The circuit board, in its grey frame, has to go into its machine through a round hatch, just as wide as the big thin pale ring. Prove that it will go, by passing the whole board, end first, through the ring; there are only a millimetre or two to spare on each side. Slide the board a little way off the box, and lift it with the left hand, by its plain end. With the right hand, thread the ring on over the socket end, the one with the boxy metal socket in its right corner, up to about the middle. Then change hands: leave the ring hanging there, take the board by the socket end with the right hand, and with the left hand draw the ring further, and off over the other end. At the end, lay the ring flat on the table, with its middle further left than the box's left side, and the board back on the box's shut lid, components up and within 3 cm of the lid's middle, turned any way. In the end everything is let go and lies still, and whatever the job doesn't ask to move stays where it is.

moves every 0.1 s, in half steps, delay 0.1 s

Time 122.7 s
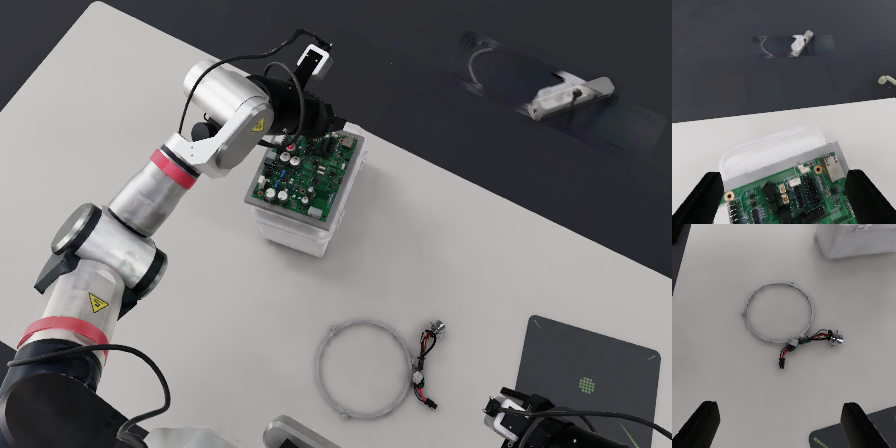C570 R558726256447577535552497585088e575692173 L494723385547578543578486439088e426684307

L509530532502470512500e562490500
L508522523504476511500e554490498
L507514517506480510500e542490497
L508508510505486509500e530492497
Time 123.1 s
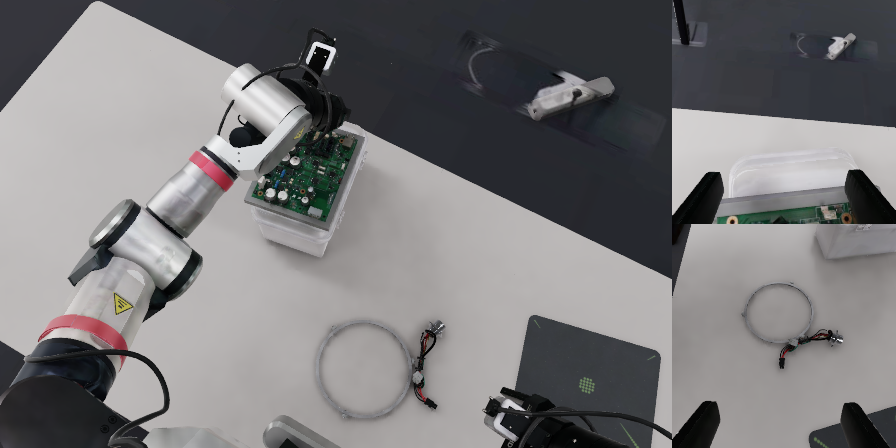C570 R558726256447577535552497585088e575692173 L495730393526580554592496461088e439682307

L505504504503494505500e520496498
Le506500499
hold
hold
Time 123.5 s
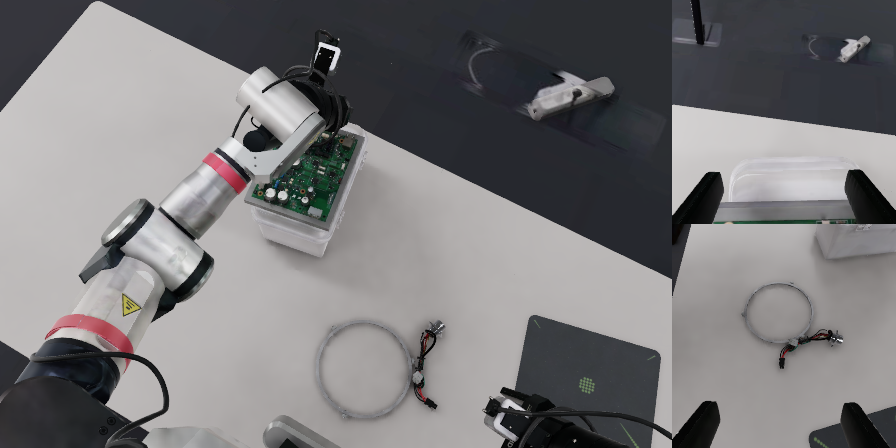C570 R558726256447577535552497585088e575692173 L495731394521580556594500465088e443681307

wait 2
L498512501
L497522502
L496530500
L493532499
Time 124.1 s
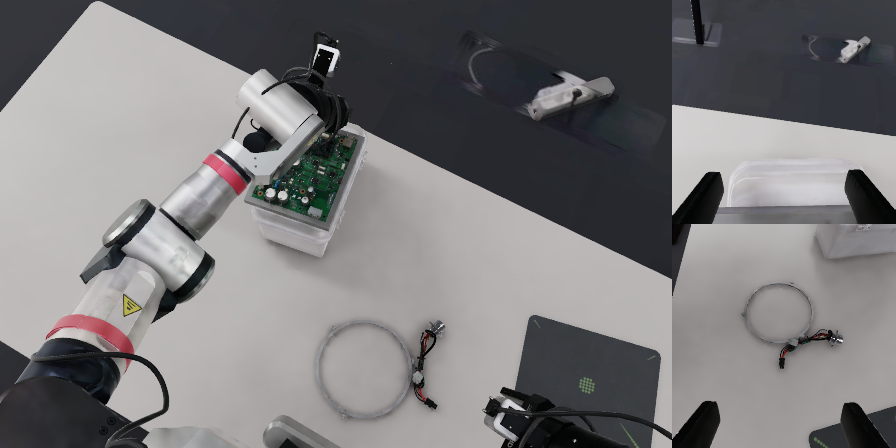C570 R558726256447577535552497585088e575692173 L495733394521580556594500465088e443681307

L493532499
L502520487500504500500
L509506475500510500500
L509504470498512501500
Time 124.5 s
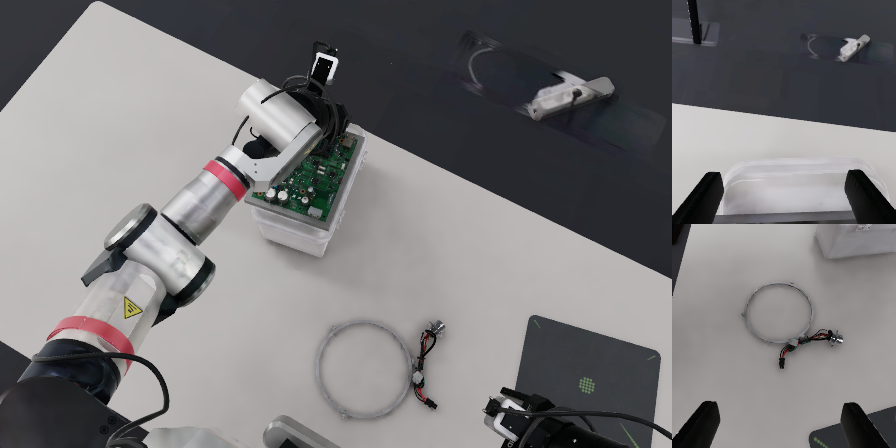C570 R558726256447577535552497585088e575692173 L495738393523579556593499463088e443683306

L505504472499512503500
L509506470499512503500
L509508470498512501500
L504508475498510501500
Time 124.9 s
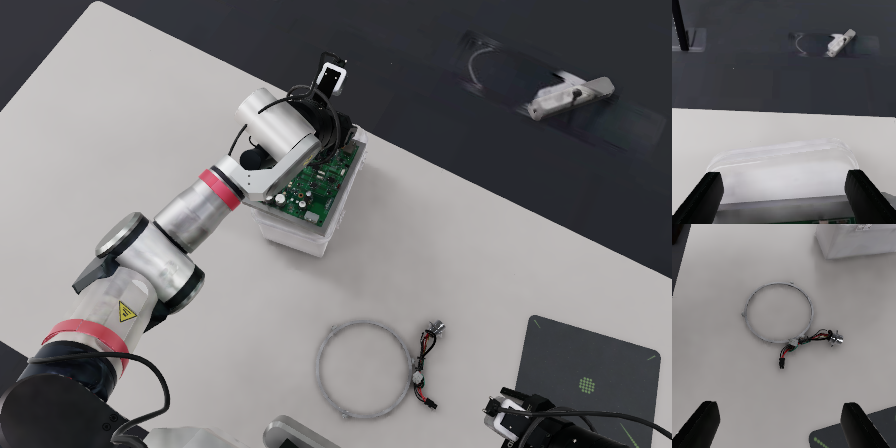C570 R558726256447577535552497585088e575692173 L498737388528579555589500455088e439687304

L502508474497510504500
L502508471497514504500
L505510468498516501500
L502510467498516501500
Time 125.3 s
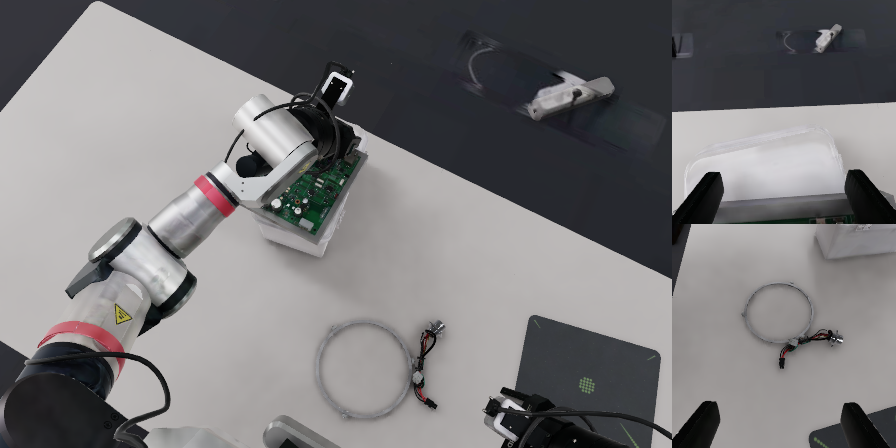C570 R558726256447577535552497585088e575692173 L500737384532579552585500448088e436689303

L503510469497516504500
L501508470497516504500
L503508469499516503500
L500508468499518503500
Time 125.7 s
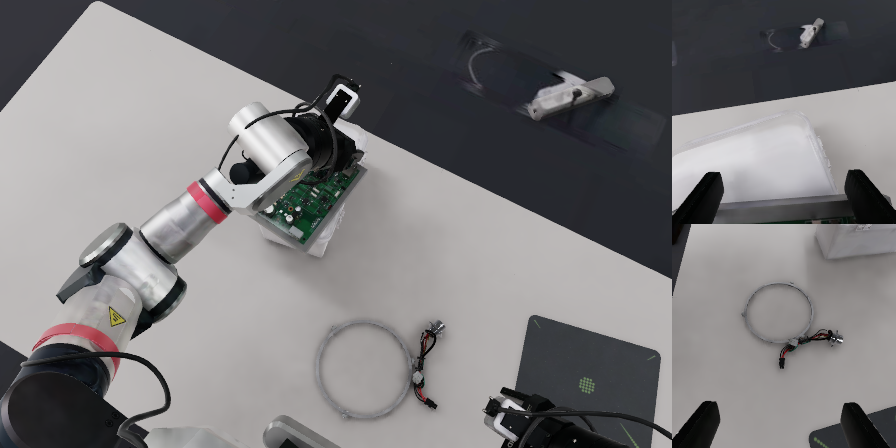C570 R558726256447577535552497585088e575692173 L502737377539579548578500437088e432691302

L502508467497518504500
L498508476497512504500
L498492488498506501489
L495476496498502501489
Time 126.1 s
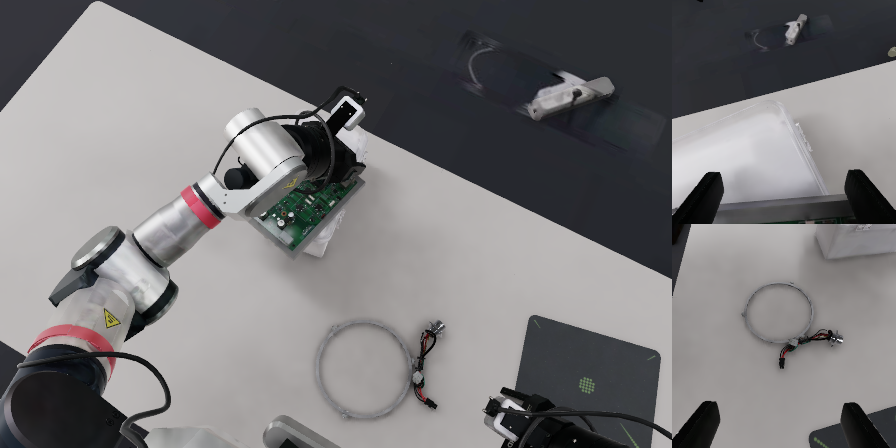C570 R558726256447577535552497585088e575692173 L503737372543579543571500429086e428692301

L462454480494502485460
L429438459490504469464
L403444453486502467478
L408444453486502467495
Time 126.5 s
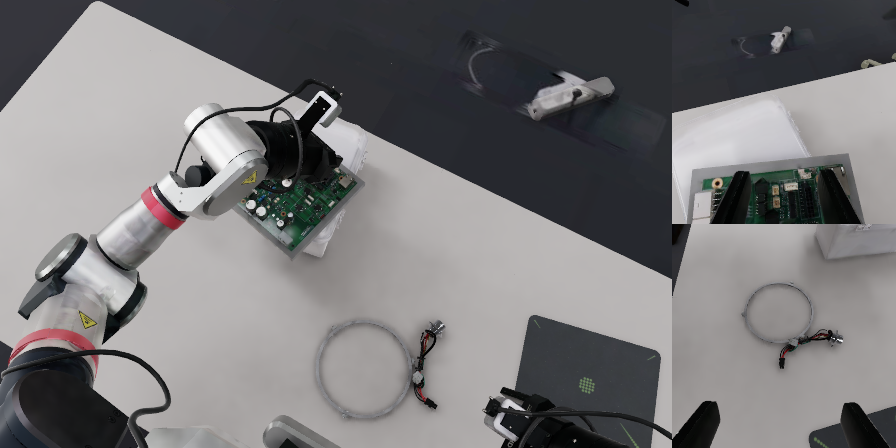C570 R558726256447577535552497585088e575692173 L495726366556574537568485428045e415693298

L408442453488502466500
L408440453490504465500
L409440455487504464500
L409438455487502464500
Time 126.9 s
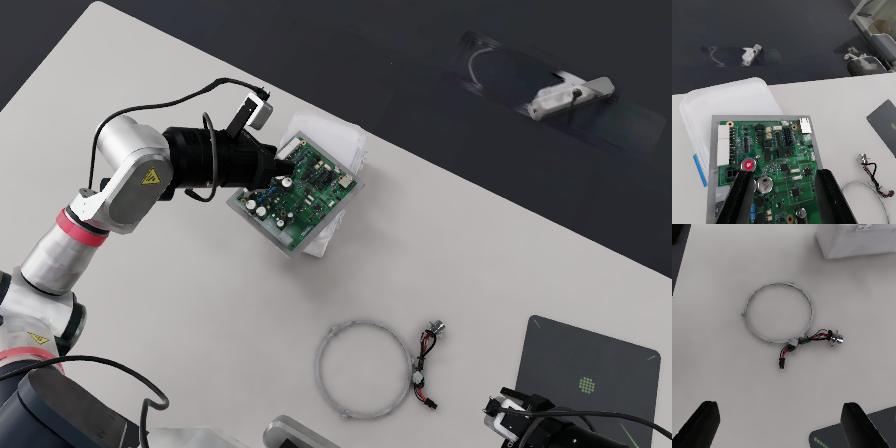C570 R558726256447577535552497585088e575692173 L477713356575559528558461428043e395695287

L409440452488502466500
L411442451488502466500
L411442451487502464500
L411440451487504464500e459490443
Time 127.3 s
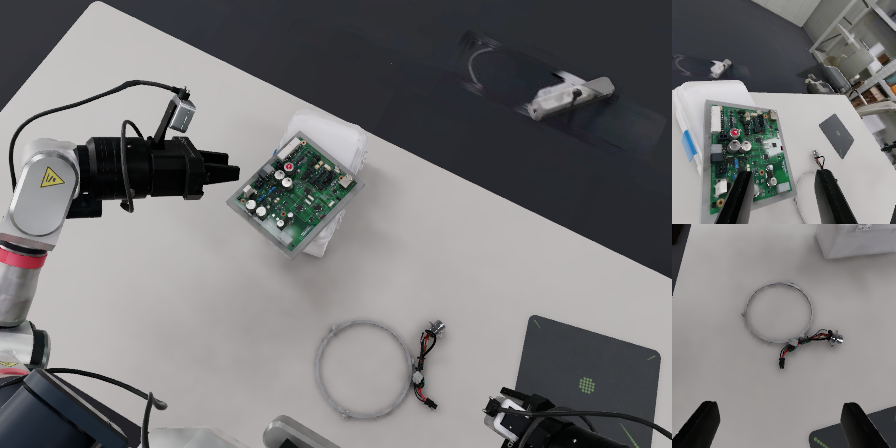C570 R558726256447577535552497585088e575692173 L461701347588542522545443431043e386696276

L446468473491502480500e469486469
L480496493
L498502497
hold
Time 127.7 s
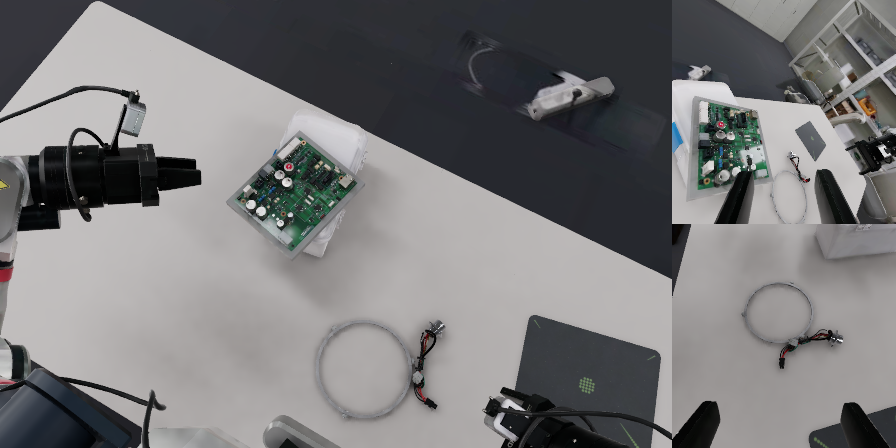C570 R558726256447577535552497585088e575692173 L450694341594528519534433434043e381695269

hold
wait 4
L503502498501500497500e501502497
L514504492499500489500e503508489
L531510485496500477500e506516478
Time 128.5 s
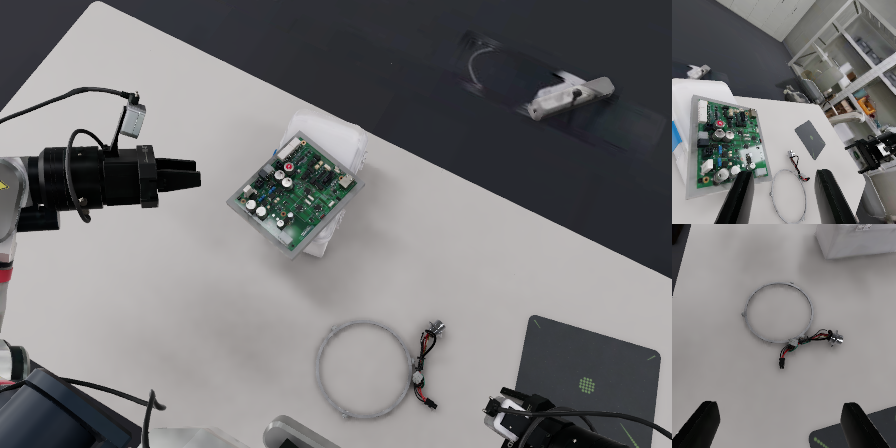C570 R558726256447577535552497585088e575692173 L451694340595527518532432434043e381695268

L539516480494498464500e511522466
L539522480488492458500e514528456
L535530485484484454500e518530446
L530538492479474454500e522530440
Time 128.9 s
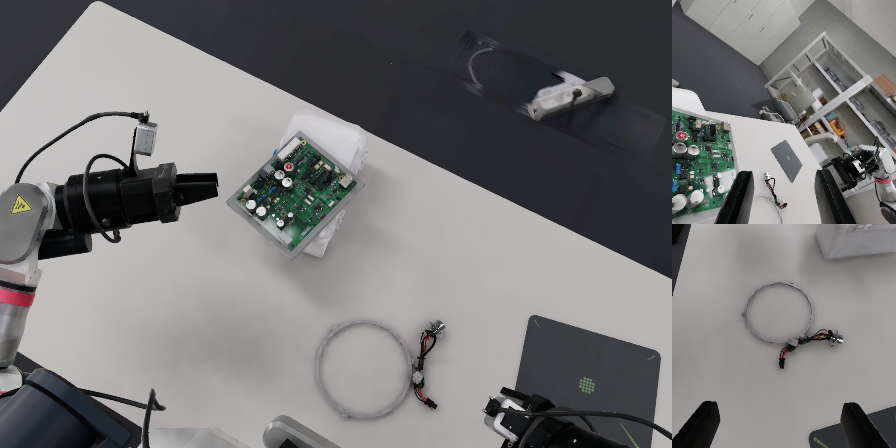C570 R558726256447577535552497585088e575692173 L458696337598506520518424437043e383699262

L521556497471466456500e523528435
L515574498465462462500e527526433
L510594497458460470500e528522432
L508608489455460477500e529516433
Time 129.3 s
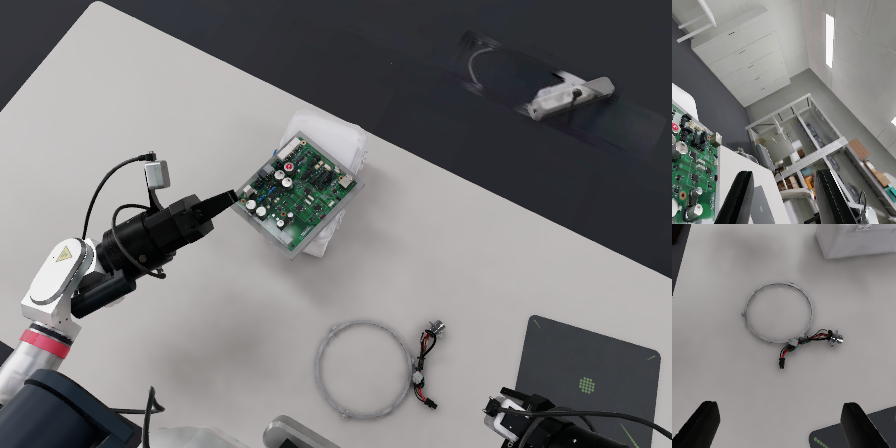C570 R558726256447577535552497585088e575692173 L462708337586481547503410458043e388705248

L509616479453464485500e528512439
L513616470454472491500e527508446
L515600464461480496500e523506455
L514580467470486499500e518504467
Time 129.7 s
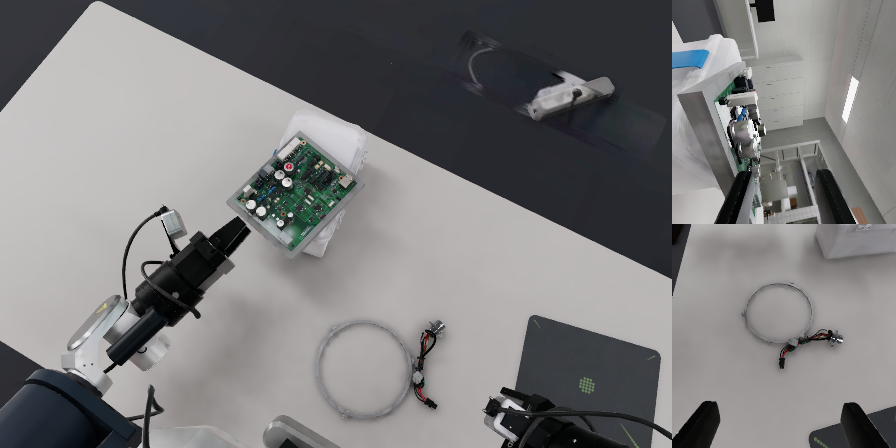C570 R558726256447577535552497585088e575692173 L464730332570492571500401488043e393708236

L511550478479492500500e512502480
L506522490491496500500e504500491
L503506496
hold
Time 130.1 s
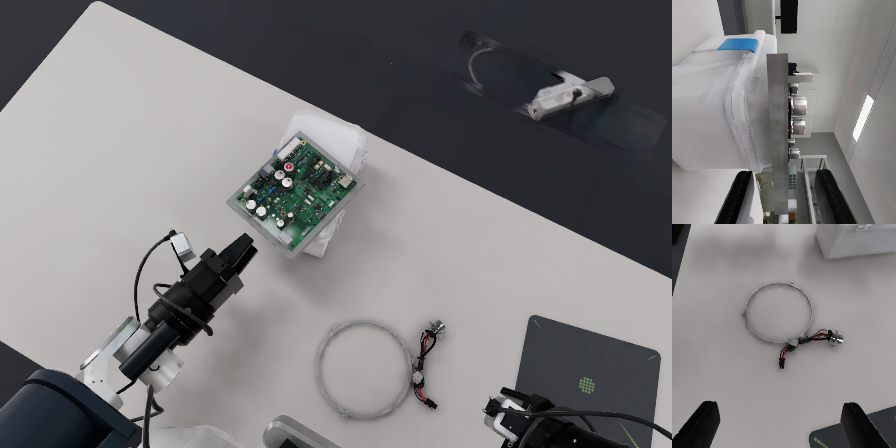C570 R558726256447577535552497585088e575692173 L465738329566500575500400499043e396708232

hold
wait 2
R498504505e500502504
R493514520499504503500e500508516
R484530541498506508500e497518531
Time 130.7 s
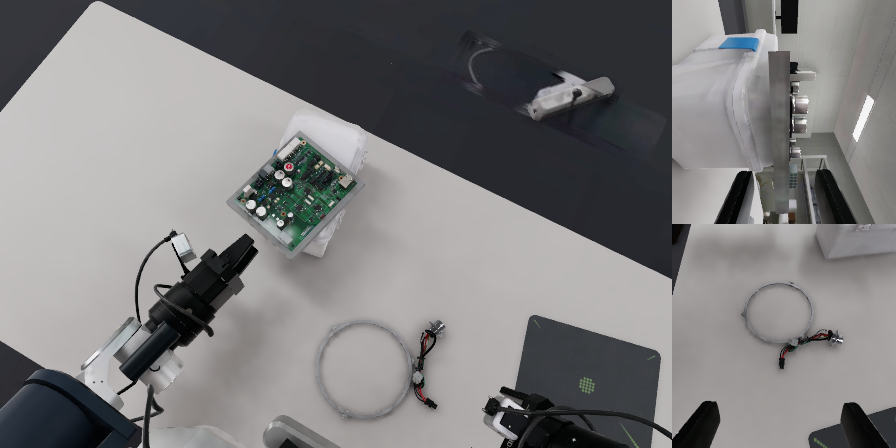C570 R558726257446577536553498585088e575692175 L466738329566500575500400500043e396708232

R473544558496506509500e495524549
R461554574493508508500e492528564
R447564582492506507500e490528577
R436572586491502505500e488524585
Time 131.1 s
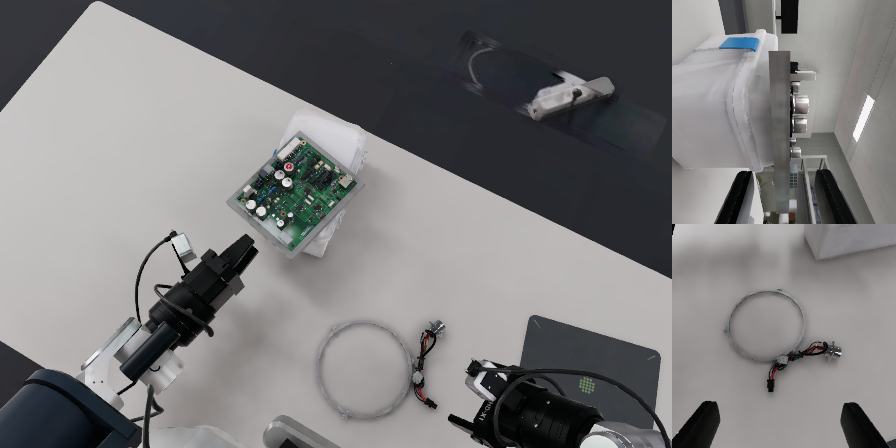C570 R552736269444575536558504582088e573697185 L466739329566500575500400500043e396708232

R428576584488500500500e484518591
R423576579489496492500e480512596
R423572572490492487500e477506595
R432568563493490483500e474500590
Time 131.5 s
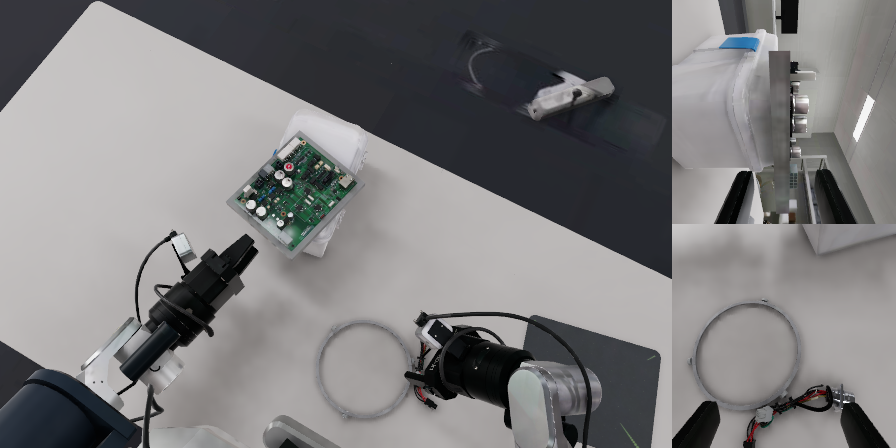C570 R537752286446579529558509581088e570700203 L466739329566500575500400500043e396708232

R443560554496490480500e475494583
R455552546497490479500e478490572
R468540536500490479500e480488559
R481528527500492484500e484490541
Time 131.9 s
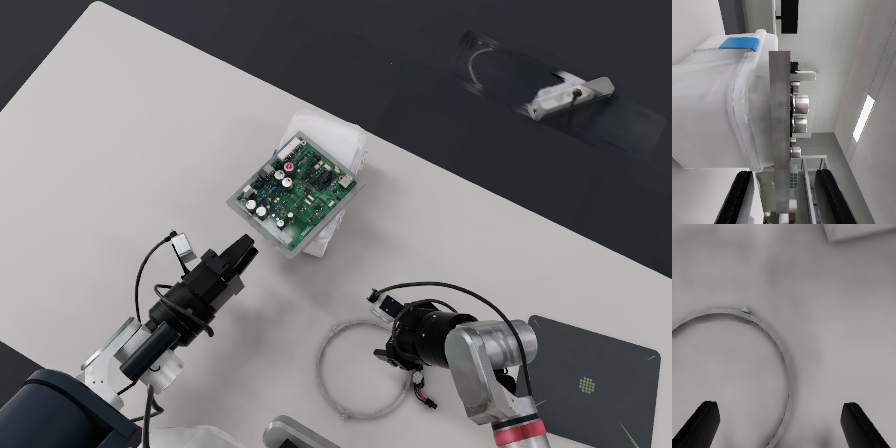C570 R527763296455586524554505584088e566699218 L466739329566500575500400500043e396708232

R489516517501496490500e489494525
R495506507e496498509
hold
hold
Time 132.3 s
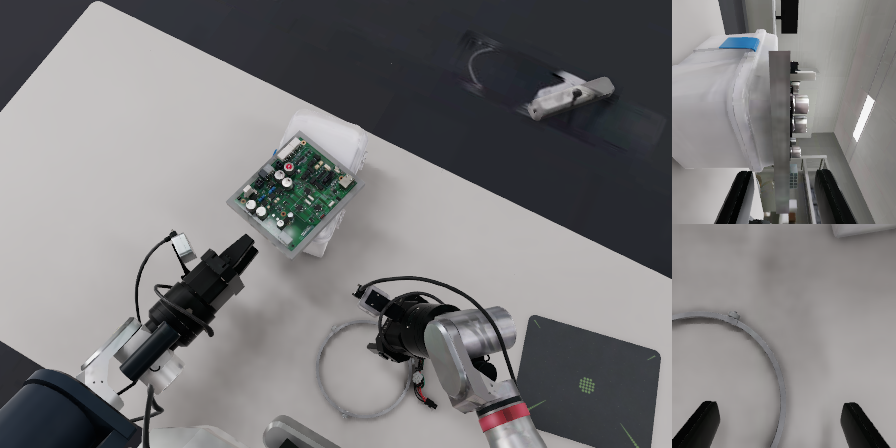C570 R524767299461589523551500586088e563698224 L466739329566500575500400500043e396708232

hold
hold
R501506502500500500460 L506500506
R501512502500500500460 L511502512
R501514502500500500460 L515500515
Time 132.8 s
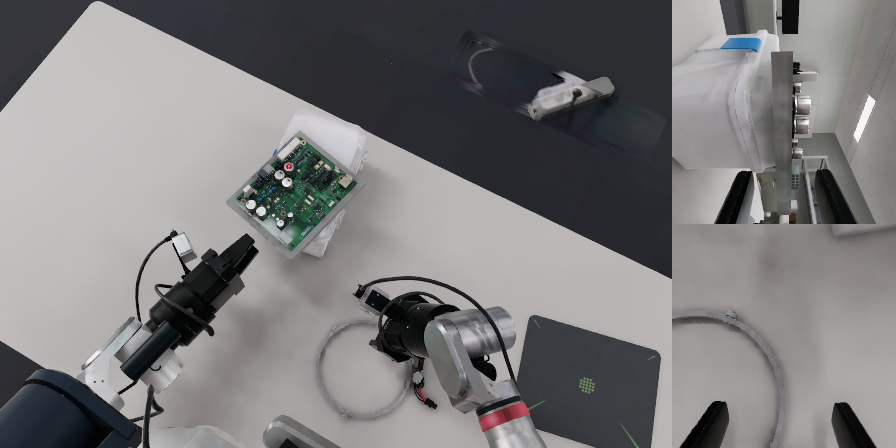C570 R525768300461589523551500586074e563698224 L466739329566500575500400500043e396708232

R500514500500500500475 L514500513
R500512500500500500487 L511498512
R500512500 L510498510
R499508498 L507500505
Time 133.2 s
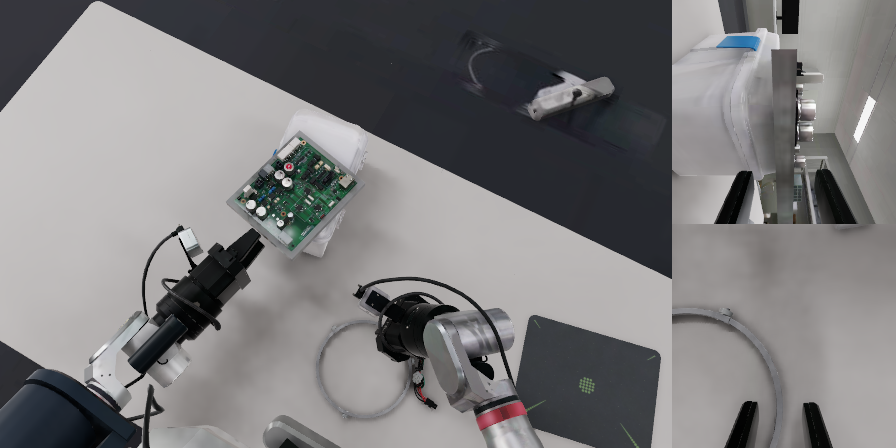C570 R525770300461589524551500586030e562699224 L468739332566500575500400500043e397710235

R499506498 L507500505
R499506498 L508498507e494500515
R499508498 L508496510e495500516
R499508498 L507498508
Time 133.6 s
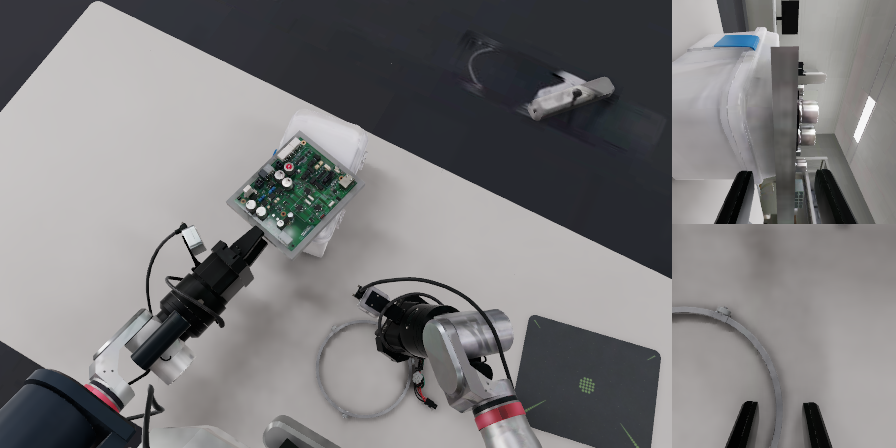C570 R525771300461589524551500586030e562699224 L470739333566500575500400500043e398710236

R499506498 L507498508
R502506499 L506498506
R502506499 L506498506
R499504498 L506498506
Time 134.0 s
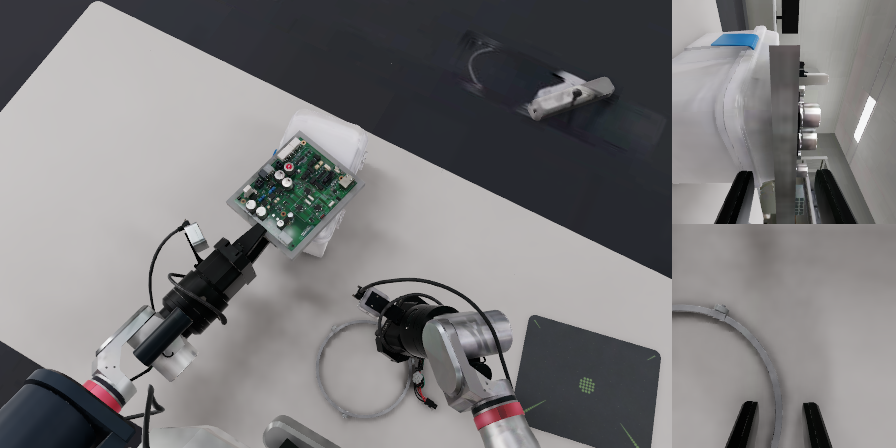C570 R525772300461589524551499586030e561699225 L471739334566500575500400500043e398710238

R497504499 L506498506
R499504498 L505498504
R499506498 L505498504
R499506498 L506498506
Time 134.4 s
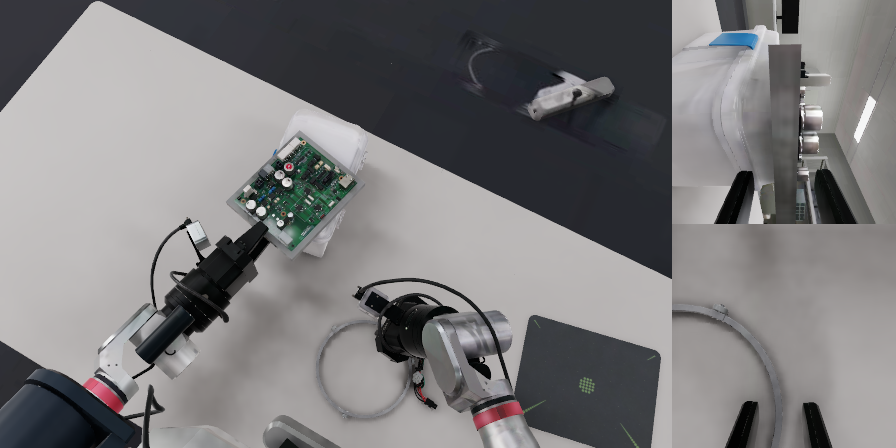C570 R525773300461589524551500586030e561699225 L471739335566500575500400500043e398711238

R499504498 L506498506
R501504497 L506498506
R499506498 L503500505e495500512
R499506498 L505498504e493498513
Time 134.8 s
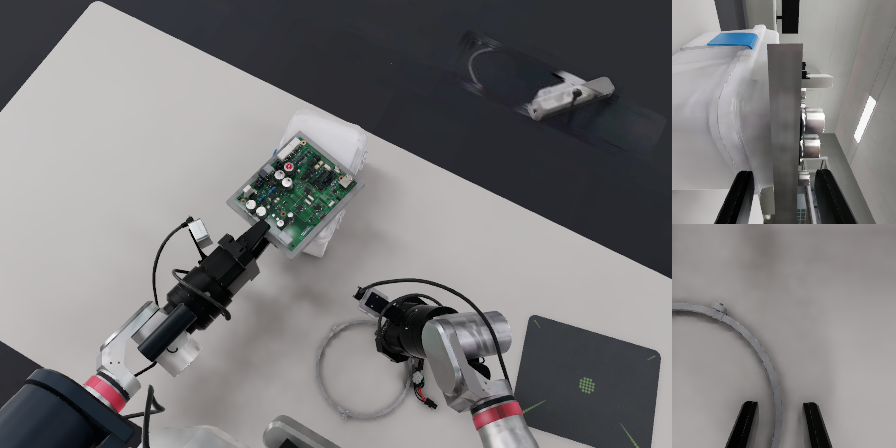C570 R525774300461589524551499586030e561700225 L472739336566500575500400500043e399711239

L505498504
L504498503
hold
hold
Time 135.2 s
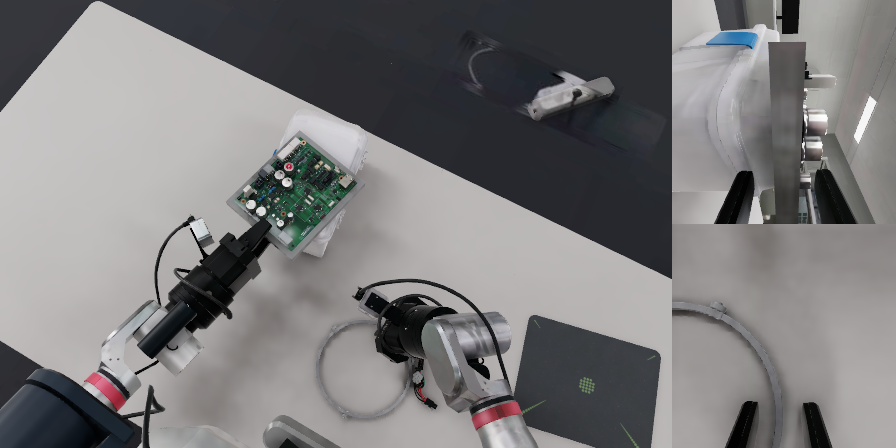C570 R525774300461589523551500586030e560700225 L473739336566500575500400500043e398711241

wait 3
R500500500500500500486 L501498502500500500460
R500500500500500500486 L501498502500500500460
R500500500500500500492 L500498500500500500472
L500502500500500500486
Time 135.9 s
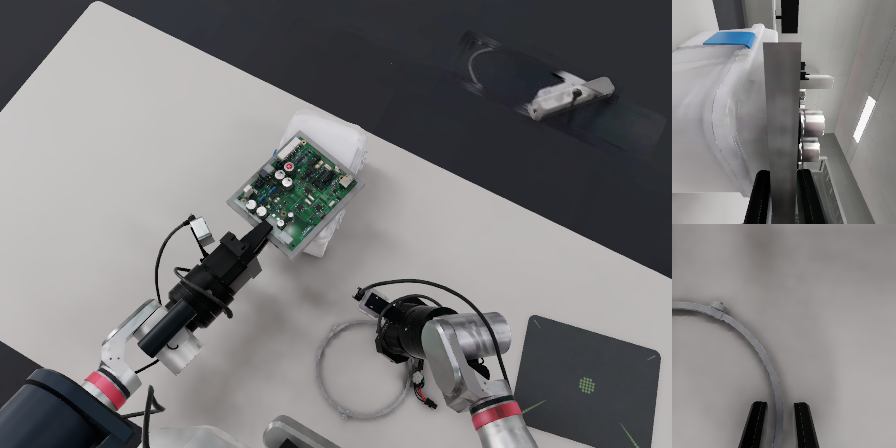C570 R525774300461589523551500586016e560700225 L473739336566500575500400500015e398711241

L500502500500500500486
L500502500500500500486
R500500500500500500483
R500500500500500500483
R500500500500500500494
